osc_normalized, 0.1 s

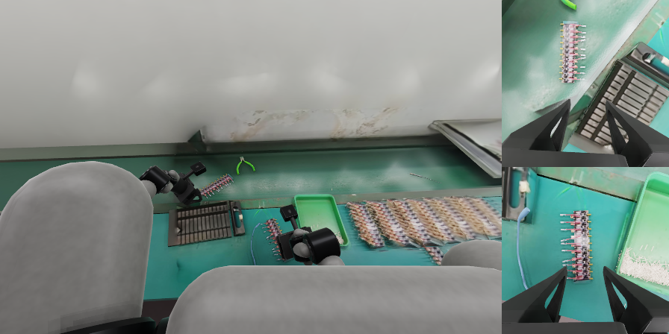R 351 -73 58, 41 15 -90, 32 -95 -1, 59. L 532 266 72, 29 -35 -89, -77 -64 1, 59. Base. Camera 63 59 709, 70 -1 -72, 0 -100 1

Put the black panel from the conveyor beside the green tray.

[-0.006, -0.017, 0.019, -0.009, 0.008, 0.000, -0.34, 0.000, 0.000, 0.000, 0.000, 0.000, 0.000, -0.34, 0.000, 0.000, 0.000]
